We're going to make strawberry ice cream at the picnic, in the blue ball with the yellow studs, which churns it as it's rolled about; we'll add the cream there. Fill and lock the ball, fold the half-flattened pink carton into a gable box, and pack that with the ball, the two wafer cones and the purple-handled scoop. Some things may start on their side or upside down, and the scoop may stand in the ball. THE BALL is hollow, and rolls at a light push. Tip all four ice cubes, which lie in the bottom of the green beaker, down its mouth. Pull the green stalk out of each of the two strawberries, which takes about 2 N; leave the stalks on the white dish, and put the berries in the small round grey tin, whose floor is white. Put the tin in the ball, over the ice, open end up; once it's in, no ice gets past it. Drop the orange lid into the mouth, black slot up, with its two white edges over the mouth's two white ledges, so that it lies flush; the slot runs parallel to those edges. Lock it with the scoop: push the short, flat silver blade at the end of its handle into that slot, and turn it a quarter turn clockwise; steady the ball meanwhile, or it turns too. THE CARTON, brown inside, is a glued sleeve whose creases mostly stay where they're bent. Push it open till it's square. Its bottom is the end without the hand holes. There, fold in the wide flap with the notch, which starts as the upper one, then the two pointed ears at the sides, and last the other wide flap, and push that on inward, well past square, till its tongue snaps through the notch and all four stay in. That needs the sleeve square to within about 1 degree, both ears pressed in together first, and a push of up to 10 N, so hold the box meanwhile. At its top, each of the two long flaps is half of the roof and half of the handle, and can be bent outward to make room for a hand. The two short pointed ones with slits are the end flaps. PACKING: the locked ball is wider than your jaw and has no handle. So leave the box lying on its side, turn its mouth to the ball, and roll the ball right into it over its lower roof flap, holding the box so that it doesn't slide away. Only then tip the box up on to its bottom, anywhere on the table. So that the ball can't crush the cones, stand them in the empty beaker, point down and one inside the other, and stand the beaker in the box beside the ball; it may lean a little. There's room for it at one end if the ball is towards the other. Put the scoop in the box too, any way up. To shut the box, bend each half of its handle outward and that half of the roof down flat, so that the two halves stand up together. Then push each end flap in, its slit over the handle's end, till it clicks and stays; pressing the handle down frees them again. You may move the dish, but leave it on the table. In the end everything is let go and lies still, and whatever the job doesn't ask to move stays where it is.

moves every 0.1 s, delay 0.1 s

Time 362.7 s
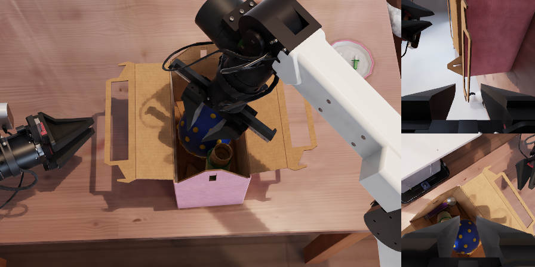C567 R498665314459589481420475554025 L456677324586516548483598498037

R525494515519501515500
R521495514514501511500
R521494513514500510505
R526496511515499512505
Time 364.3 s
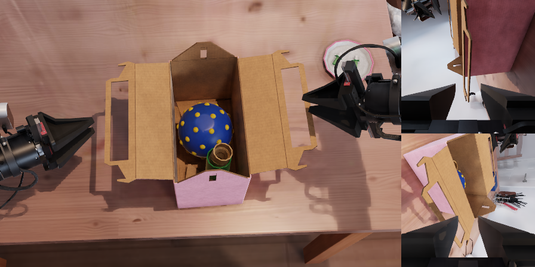C567 R541664327420554528452416524030 L456677324586516548483598498037

R522496507515499509500
R510502505514498507500
R502508503511498506500
R501509503510499505500
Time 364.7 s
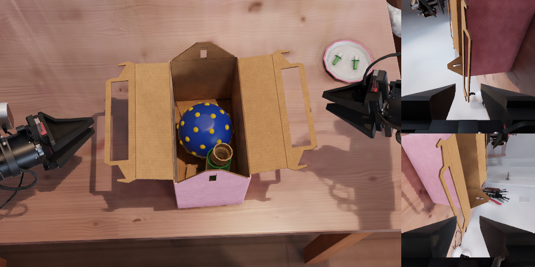C567 R548666329415541534462409513034 L456677324586516548483598498037

R501505504509499504500
R500503503507499503500
R500502503506499503500
R500502502506500503500
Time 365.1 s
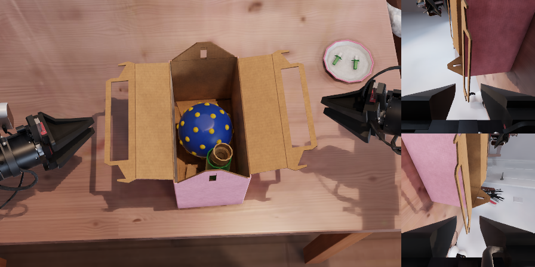C567 R548671330414535536465406507034 L456677324586516548483598498037

R500502502505500503500
R500502502505500503500
R500500502505499502500
R500498502504499501500
